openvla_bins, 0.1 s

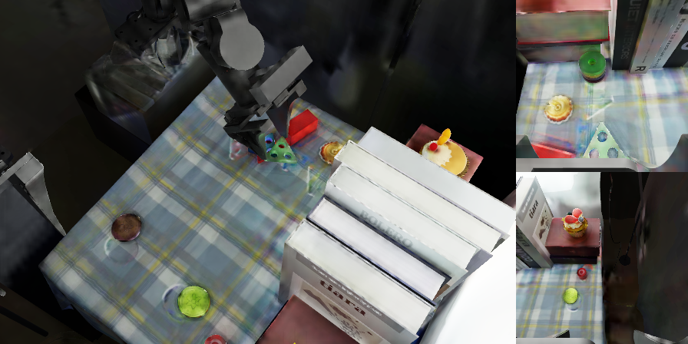R -229 82 469, 61 72 33, -60 70 -40, 73. L 22 -47 763, 56 74 37, -63 68 -38, 48. Camera 678, 0 -51 -86

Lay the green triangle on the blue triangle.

128 128 128 128 128 128 252 125 126 130 127 128 128 129
